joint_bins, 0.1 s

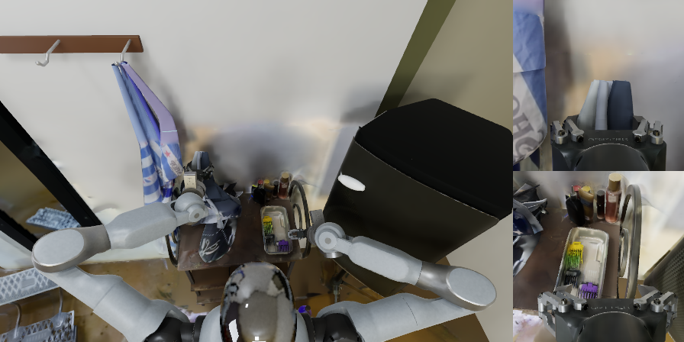R joints -107 -21 75 137 148 -28 56, 410 -212 228, 53 10 -84, 18 -98 -1, 102. L joints 111 38 -74 -118 -125 -6 -51, 648 209 403, 96 1 -28, 1 -100 0, 77. Camera -112 21 1235, 65 -4 -76, -3 -100 3

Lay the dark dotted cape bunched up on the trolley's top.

128 128 128 128 128 128 128 255 136 128 126 130 125 132 129 95
